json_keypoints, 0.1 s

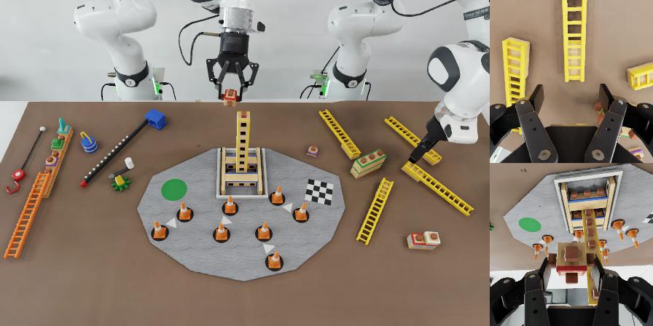R 350 -44 229, 61 -8 -79, 13 99 0, 53. L 433 517 80, -6 -4 -100, 66 -75 -1, 72. Camera 1055 -45 890, -59 4 -81, 3 100 3
{"right": {"points": [277.7, -34.6, 324.4, 345.4, -80.5, 229.3, 355.2, -7.7, 229.4]}, "left": {"points": [441.2, 521.5, 200.1, 463.7, 482.3, 79.8, 403.2, 551.4, 81.0]}}

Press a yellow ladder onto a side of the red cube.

{"right": {"points": [251.9, 12.8, 376.8, 340.2, 11.2, 293.8, 332.9, 44.8, 292.5]}, "left": {"points": [449.9, 525.2, 195.1, 472.1, 484.4, 75.4, 410.3, 551.7, 75.8]}}
